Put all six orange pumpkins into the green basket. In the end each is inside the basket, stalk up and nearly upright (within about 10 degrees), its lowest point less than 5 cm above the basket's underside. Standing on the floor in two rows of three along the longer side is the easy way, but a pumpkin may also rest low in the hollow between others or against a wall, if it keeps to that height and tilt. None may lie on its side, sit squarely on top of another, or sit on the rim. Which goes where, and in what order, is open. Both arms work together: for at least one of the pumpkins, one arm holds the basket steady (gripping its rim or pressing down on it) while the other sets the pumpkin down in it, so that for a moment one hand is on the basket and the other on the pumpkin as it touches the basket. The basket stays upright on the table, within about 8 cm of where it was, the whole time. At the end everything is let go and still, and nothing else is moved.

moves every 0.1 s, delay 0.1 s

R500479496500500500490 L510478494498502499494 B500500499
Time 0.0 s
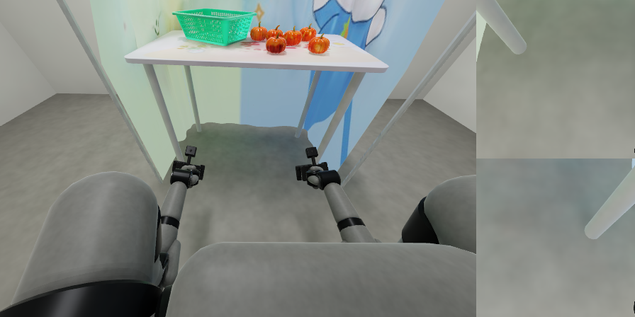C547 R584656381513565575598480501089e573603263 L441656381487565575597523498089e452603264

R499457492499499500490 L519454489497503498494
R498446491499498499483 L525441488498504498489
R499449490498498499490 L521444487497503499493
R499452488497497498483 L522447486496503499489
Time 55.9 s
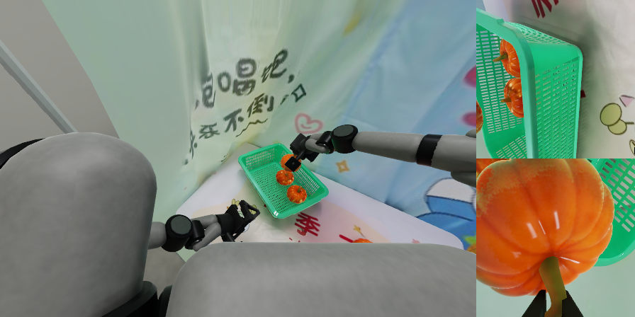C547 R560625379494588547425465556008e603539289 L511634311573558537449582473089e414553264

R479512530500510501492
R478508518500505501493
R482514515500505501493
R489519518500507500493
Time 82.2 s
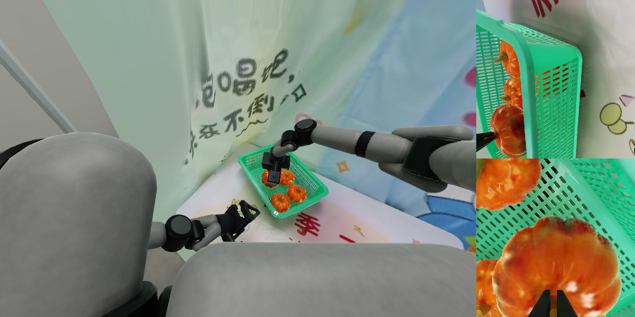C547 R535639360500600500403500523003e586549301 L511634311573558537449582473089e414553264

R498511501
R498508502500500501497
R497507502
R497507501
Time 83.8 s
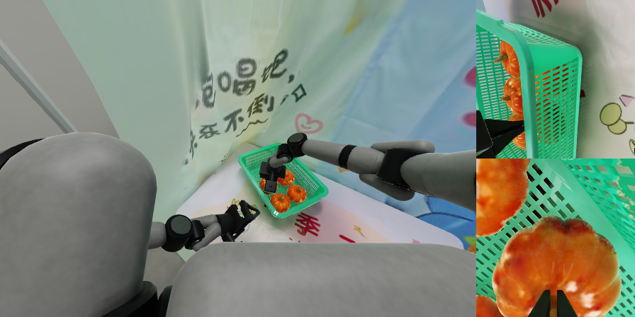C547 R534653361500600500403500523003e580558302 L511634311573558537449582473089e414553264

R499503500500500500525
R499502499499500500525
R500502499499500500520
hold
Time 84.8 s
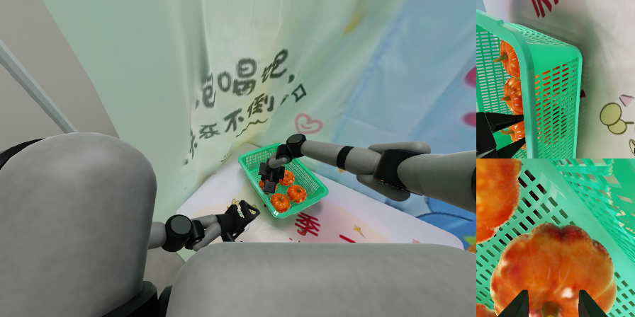C547 R532652360498600498402498522027e580557302 L511634311573558537449582473089e414553264

R522458485497501500500
R532474476496502499500
R534488475496502498500
R531494472496501499500
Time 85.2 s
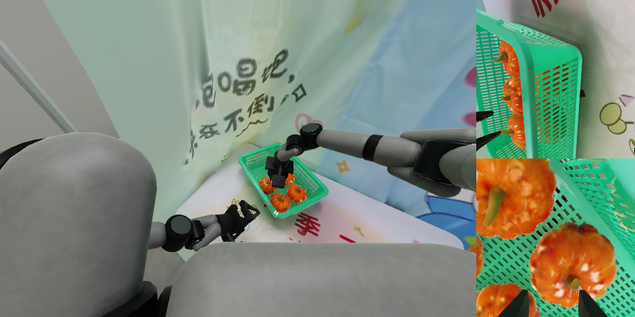C547 R539639353496600495403498522027e591549298 L511634311573558537449582473089e414553264

R519496482
R518495483498501500500
R519494478497501501500
R525494472496501501500
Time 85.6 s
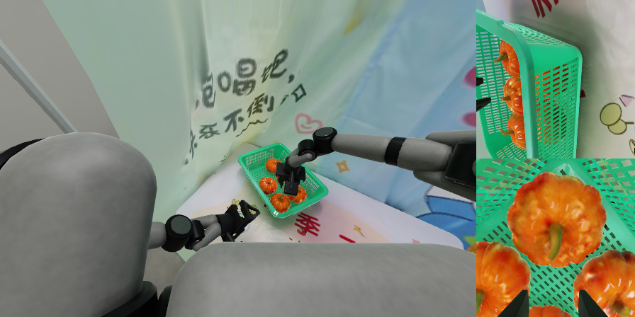C547 R547639344497599490403499523027e598545293 L511634311573558537449582473089e414553264

R520496483
R518496482498501501500
R517495477498500502500
R524496470496500501500
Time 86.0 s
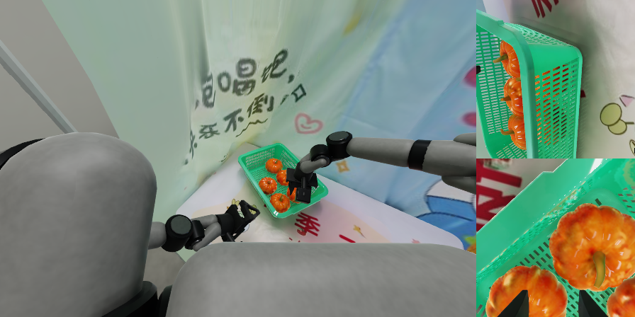C547 R554638336496599486403499524027e603541288 L511634311573558537449582473089e414553264

R519497482
R517496483498501500500
R517495477498500502500
R525496470496500501500
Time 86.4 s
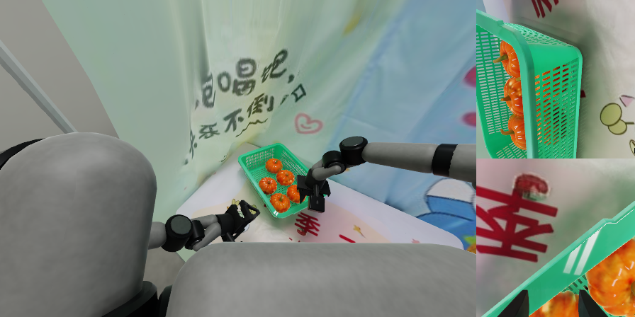C547 R561638327495598482403499524027e608537283 L511634311573558537449582473089e414553264

R520498482
R517497483498501500500
R517497477498500502500
R526498469496500501500
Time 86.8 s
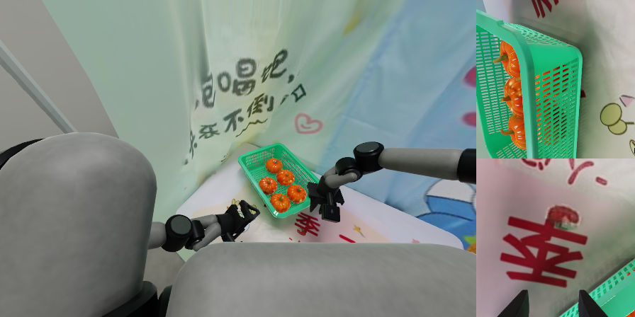C547 R568637318493597478403498524027e611533277 L511634311573558537449582473089e414553264

R520498481
R516498481498501500500
R517498476497500501500
R525499468496500501500
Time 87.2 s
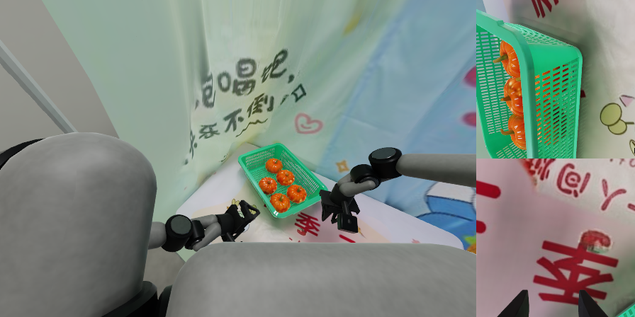C547 R576637310492597475403499524027e614530272 L511634311573558537449582473089e414553264

R518499481
R516499479497501500500
R516499474496500502500
R524500467496500501500
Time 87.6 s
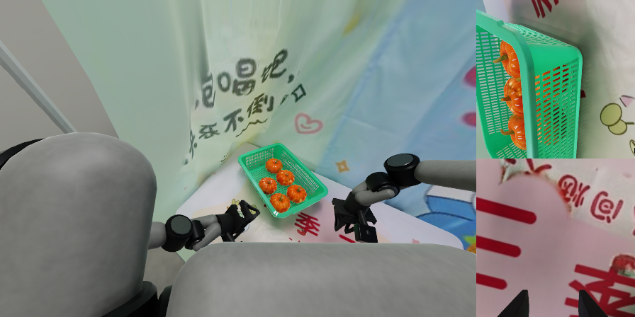C547 R584636302492596472403499524027e615527267 L511634311573558537449582473089e414553264

R517500477497501500500
R516499478497501501500
R517499476497500502500
R525500468496501501500
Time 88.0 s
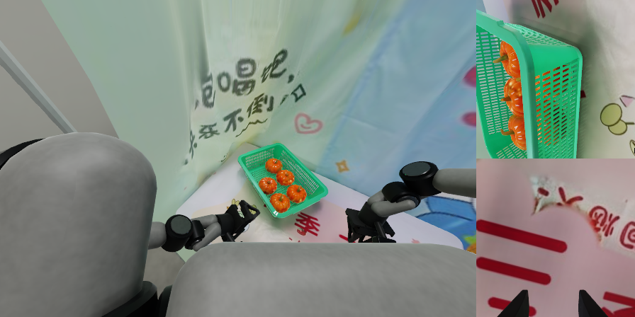C547 R590636294490594469403498525027e616524264 L511634311573558537449582473089e414553264

R516500477496501500500
R516501478497501500500
R519501475497500501500
R525501467495501501500
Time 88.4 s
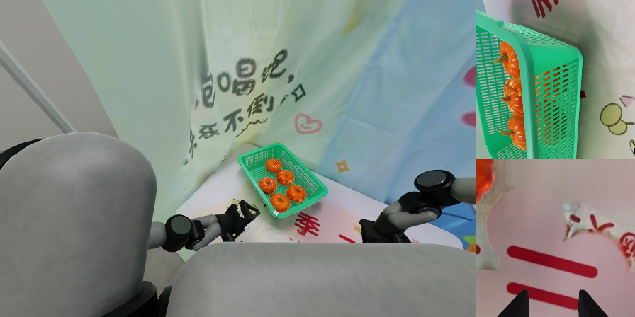C547 R598637285489593465403498524027e617522260 L511634311573558537449582473089e414553264

R517500477496501500500
R515501479497501500500
R518502475497501501500
R522503468496501501500
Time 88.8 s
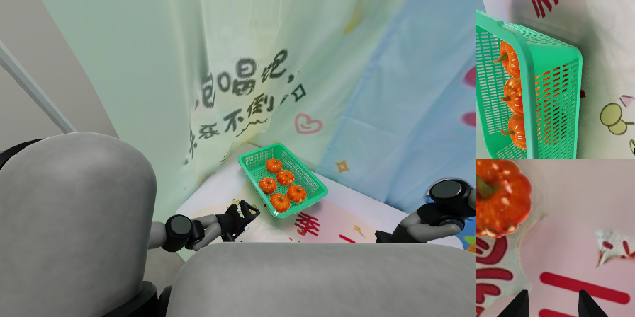C547 R605637276489591461403498525027e618521257 L511634311573558537449582473089e414553264

R518501476496501500500
R512503481497501501500
R511505484
R512506483498501501500
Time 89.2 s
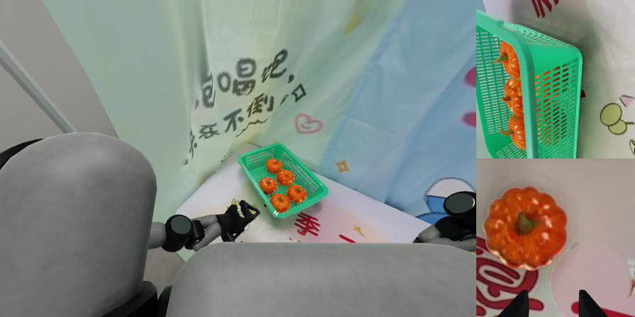C547 R612639267488589457403498525027e618521255 L511634311573558537449582473089e414553264

R510504485497501500500
R508504489
R505503492
R503502494
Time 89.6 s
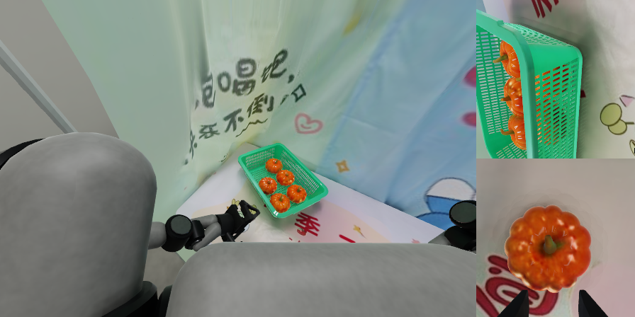C547 R616641263487588455403499525027e618523256 L511634311573558537449582473089e414553264

R501503495
R500505495
R499507495
R499507495
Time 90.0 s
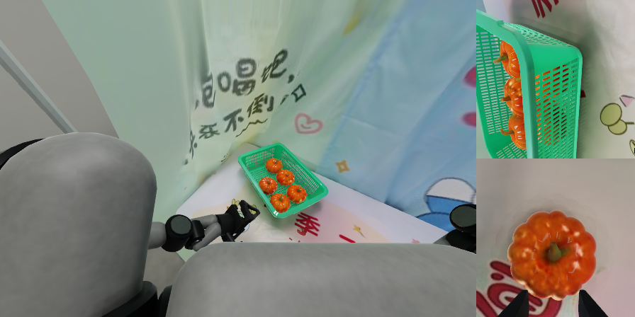C547 R617642261487588455403499526027e618523256 L511634311573558537449582473089e414553264

R498505496
R498503497
hold
hold
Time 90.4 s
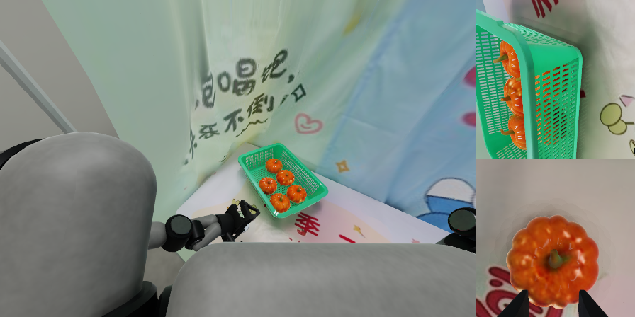C547 R616644260487588454403499526027e618524256 L511634311573558537449582473089e414553264

hold
hold
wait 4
R499510495499498501500
R497520491499495501500
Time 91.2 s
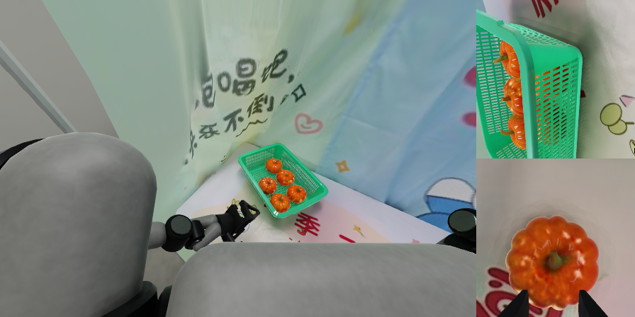C547 R616644260487588454403499526027e618525256 L511634311573558537449582473089e414553264

R495523489499495500500
R494520490
R499514492
R501510493
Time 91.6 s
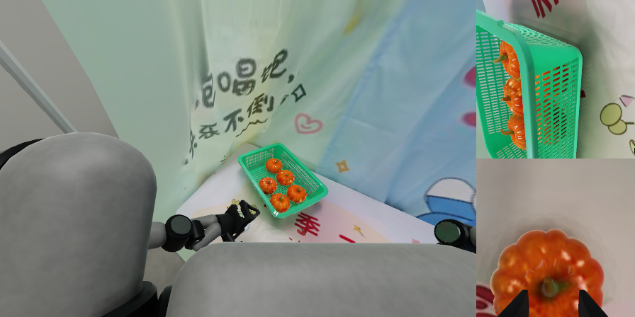C547 R615653256489588453402499522027e619530258 L511634311573558537449582473089e414553264

R500505496500499500472
R500502499501499500472
R500499500500500500485
hold
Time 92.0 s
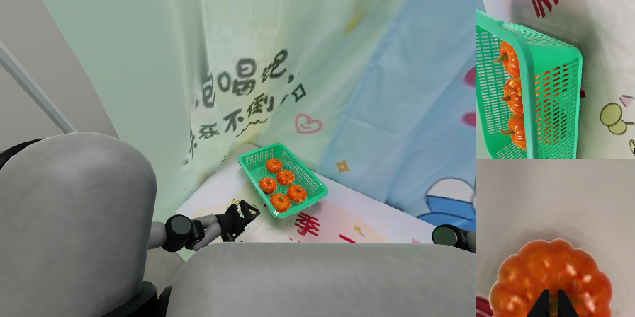C547 R615655255489588453402499521004e619532259 L511634311573558537449582473089e414553264

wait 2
R498484503
R497468506
R491456518501504499497
R488453530501509498497
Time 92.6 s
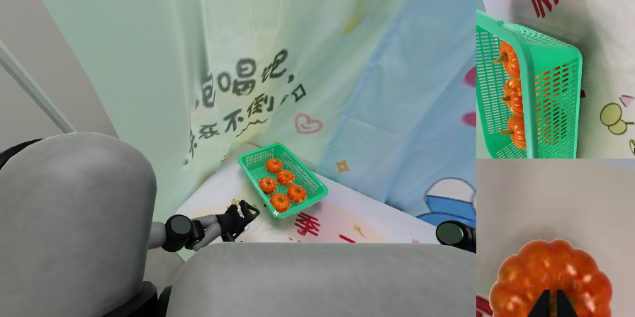C547 R613648256488587453402498522004e619527257 L511634311573558537449582473089e414553264

R483462533501510499497
R484473531501510499497
R484479530501510499497
R490486519501506500497
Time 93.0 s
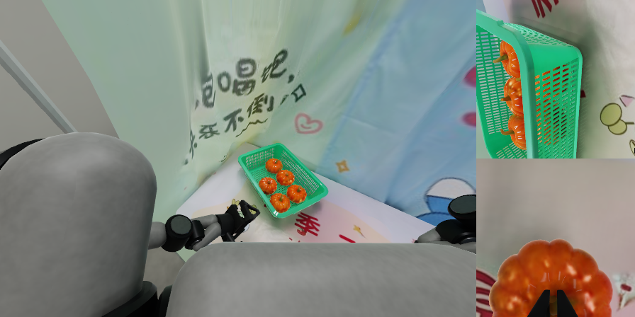C547 R605635266482587455407499537004e618519254 L511634311573558537449582473089e414553264

R489488522501506500497
R484487525500509500497
R480485534501511500497
R488490525501506499497
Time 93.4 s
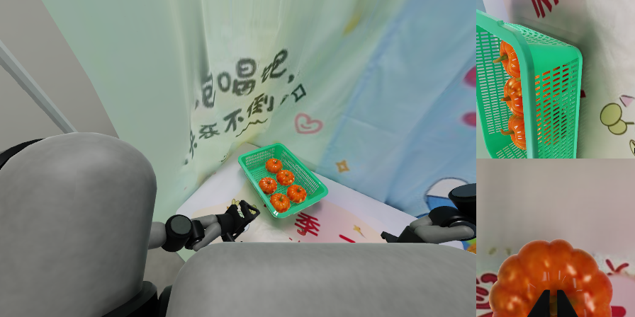C547 R599630274475587457412499548003e617518254 L511634311573558537449582473089e414553264

R488492524501506499497
R484492528501509499497
R479490535501510499497
R487492525501506499497
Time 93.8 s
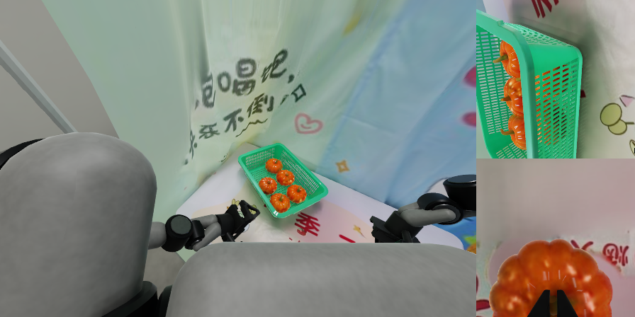C547 R593628283471587460419500558003e617518255 L511634311573558537449582473089e414553264

R486493524501506500497
R482494527501509500497
R478492534501510500497
R484493524501506500497
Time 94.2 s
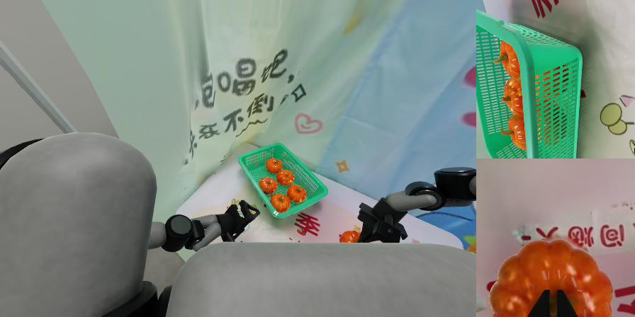C547 R586626293467587464427500568003e617519258 L511634311573558537449582473089e414553264

R485494524501506500497
R482494528500509499497
R477493534501510500497
R483494524501505500497
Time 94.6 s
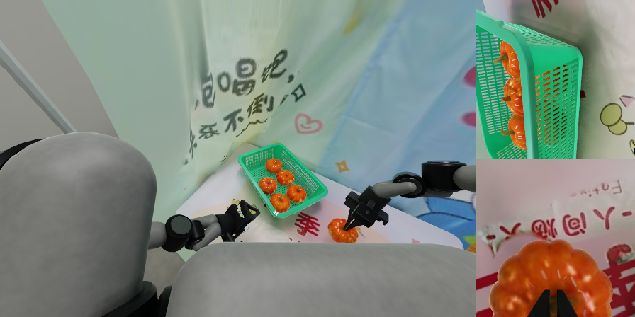C547 R579625303463587469436500576003e617521261 L511634311573558537449582473089e414553264

R484495522500506500497
R481496527500509500497
R476494534501510500497
R483494523501505500497
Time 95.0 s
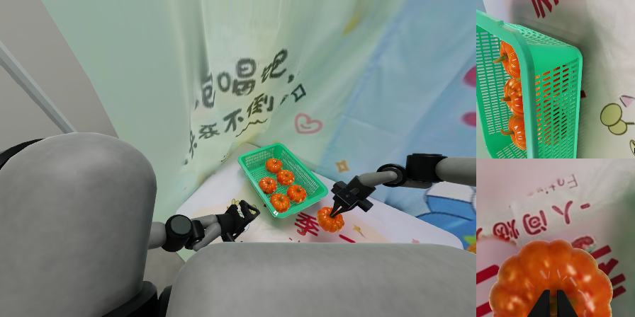C547 R573625313460588473445500584003e616523264 L511634311573558537449582473089e414553264

R483495522501506500497e500508507
R481496527500509500497e500510509
R477497530499511501497
R483500515498506501497
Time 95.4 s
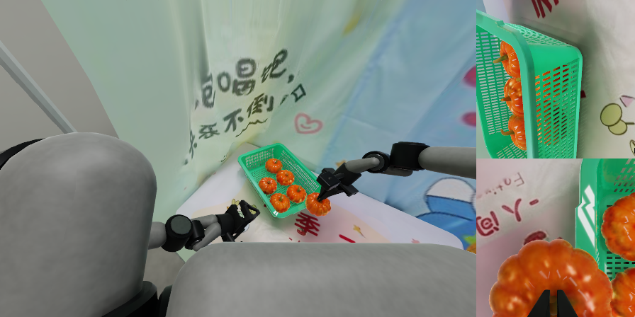C547 R566623325457588481456498590003e615526268 L511634311573558537449582473089e414553264

R483500517499506501497
R483499527500509500497
R477498533500511500497
R480498522500506501497
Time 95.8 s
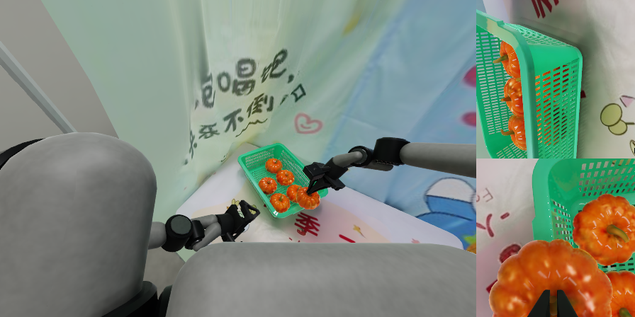C547 R559624332456588484466500594003e614529273 L511634311573558537449582473089e414553264

R482498523501507501497
R482499529501510500497
R477499534501511501497
R480498521501506502497
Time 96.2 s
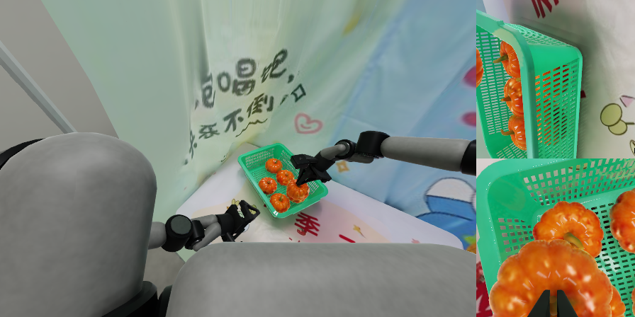C547 R552625342454588489478500597003e611533279 L511634311573558537449582473089e414553264

R482500521501507501497
R482502526500510500497
R476501533500511501497
R479499521500507502497
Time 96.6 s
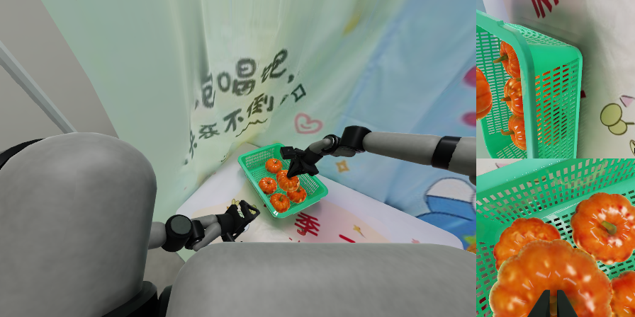C547 R545626352454588495490500599003e607538285 L511634311573558537449582473089e414553264

R482501521500507501497
R482504526500510500497
R476504533501511501497
R478501520501506502497
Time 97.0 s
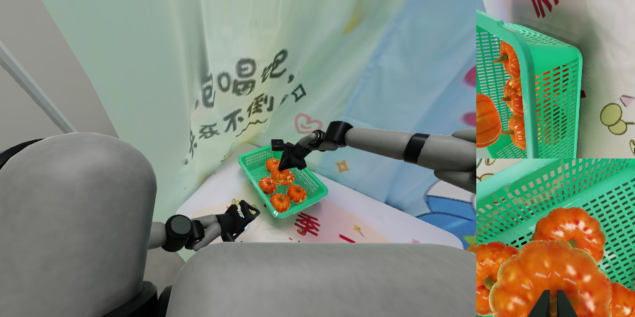C547 R539627362454589501502500600003e601543291 L511634311573558537449582473089e414553264

R481504519500507501497
R483508525500510500497
R477509531500512501497
R479504519500506502497
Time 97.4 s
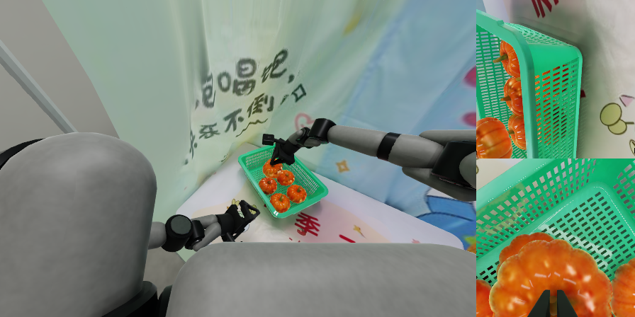C547 R532630371454588507515500599003e594548296 L511634311573558537449582473089e414553264

R481509518500507501497
R486514522501509500497e477520510
R484517522501509500497e474521510
R482515514500507501497
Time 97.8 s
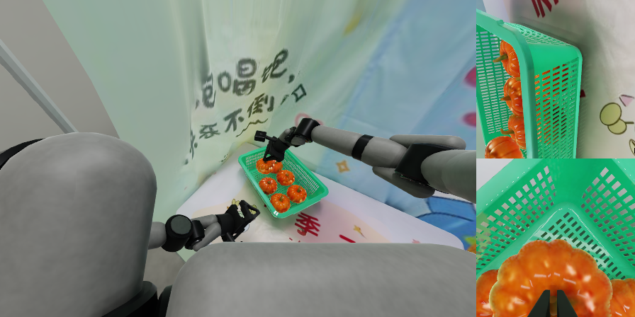C547 R526634380455588513526499597003e585554301 L511634311573558537449582473089e414553264

R488513510500505500497
R494511508
R497510506
R497509504
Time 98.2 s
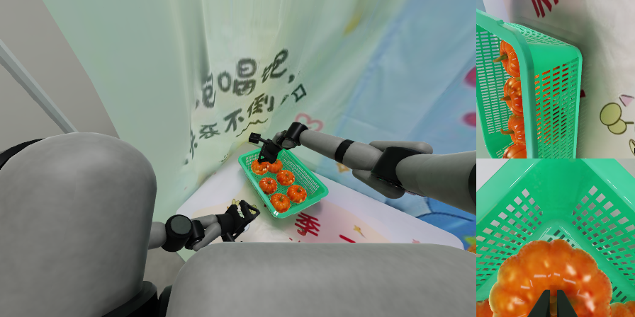C547 R523640383456589515531499595003e578559303 L511634311573558537449582473089e414553264

R495505504500501501497
R496504504
R496504504
R497506503
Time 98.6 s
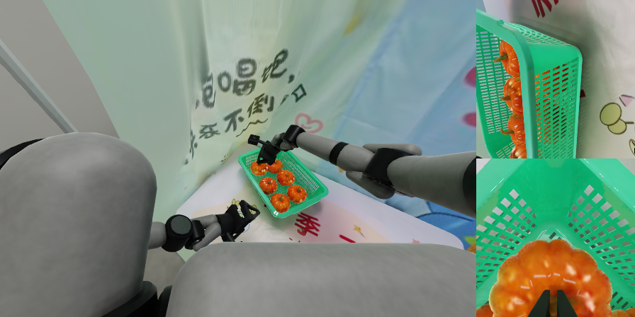C547 R522643384456589516533500594003e575561304 L511634311573558537449582473089e414553264

R496504502
R497501502
R498498502
R499498502
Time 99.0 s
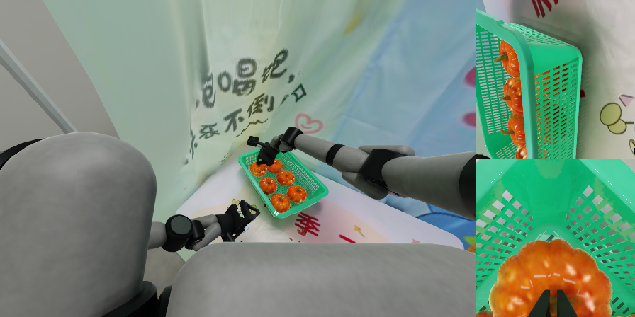C547 R521646385456589516533499594003e573562304 L511634311573558537449582473089e414553264

R499498501
R499498501
R499498500
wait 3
R500509500
R500519500
R500522498
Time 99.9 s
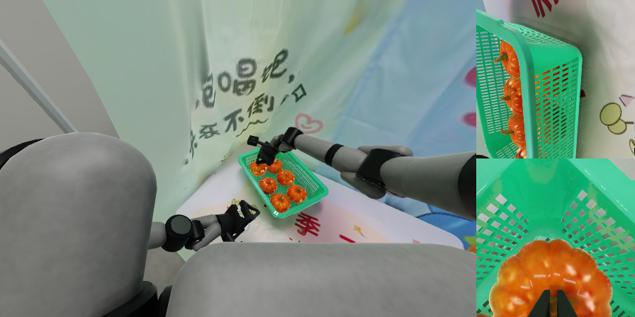C547 R521647386456588517533498594003e572562304 L511634311573558537449582473089e414553264

R498519496
R497510499
R497506500
R497503500500500501525
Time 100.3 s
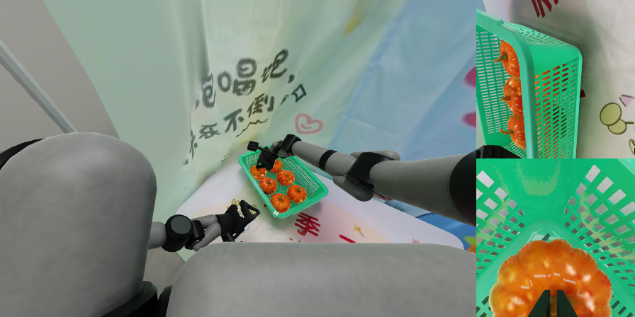C547 R522653385456588516533499594003e569565304 L511634311573558537449582473089e414553264

R499502499500501500525
R500502498500501500520
R501502498
hold
